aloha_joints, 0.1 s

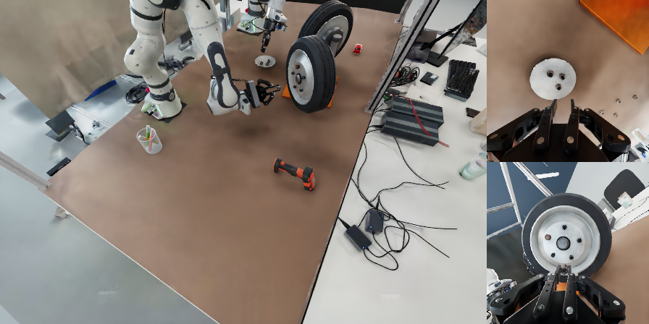R joints 18 23 -9 -147 139 95 -126, 526 -257 156, 62 79 1, 56 -44 -70, 20. L joints -29 3 -28 -149 -48 159 -40, 259 121 102, -10 -37 -92, 50 -82 27, 34. Camera 853 -1130 863, -29 48 -83, 87 50 -2
[-0.499, 0.056, -0.490, -2.601, -0.840, 2.774, -0.698, 0.38, 0.316, 0.399, -0.150, -2.559, 2.427, 1.663, -2.200, 0.23]

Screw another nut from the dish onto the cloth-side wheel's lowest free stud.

[-0.558, 0.143, -0.444, -2.579, -0.521, 2.821, -1.057, 0.39, 0.347, 0.436, -0.131, -2.508, 2.515, 1.705, -2.282, 0.00]
